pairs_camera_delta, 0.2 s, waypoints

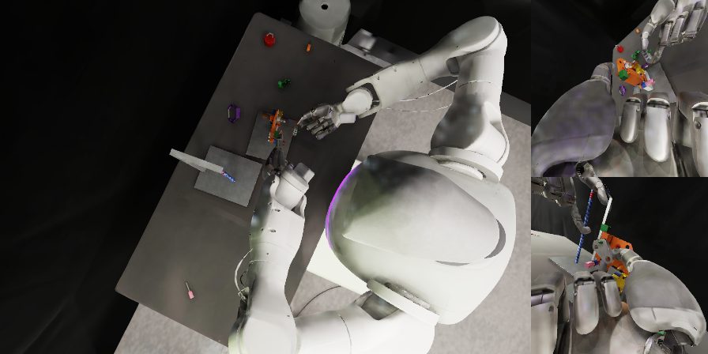R 101 -166 944, -83 37 -41, 16 -54 -83, 18, tips -50 -74 197, -47 -98 197, -29 -70 100, -9 -76 95, 8 -85 85. L 47 -99 872, 28 -87 40, -8 40 91, 58, tips -53 63 197, -51 132 197, -23 78 97, -4 79 90, 17 85 83. Camera 1089, 0 -9 -100

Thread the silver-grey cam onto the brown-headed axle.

R: position x=-5 y=-1 z=+0 rotation rx=+0.0 ry=+0.1 rz=-0.3 grip=-18 index index_x=+0 index_y=+0 index_z=+0 | L: position x=+0 y=+0 z=+0 rotation rx=+0.3 ry=+0.0 rz=-0.1 grip=+3 thumb thumb_x=+0 thumb_y=+0 thumb_z=+0 index index_x=+0 index_y=+0 index_z=+0 middle middle_x=+0 middle_y=+0 middle_z=+0
